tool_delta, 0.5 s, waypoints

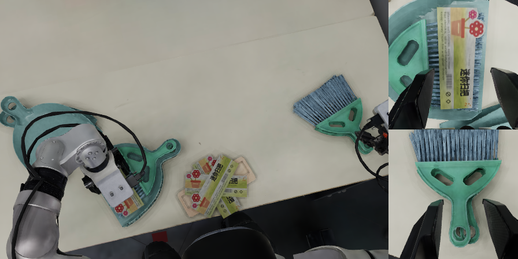R 376 861 243, -33 80 51, 85 1 53, 40. L -168 846 124, 10 96 -26, -82 -7 -56, 56. Camera 937, 0 96 27, 100 0 0

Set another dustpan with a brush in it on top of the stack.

R500500500500500500501 L490507497504499489499
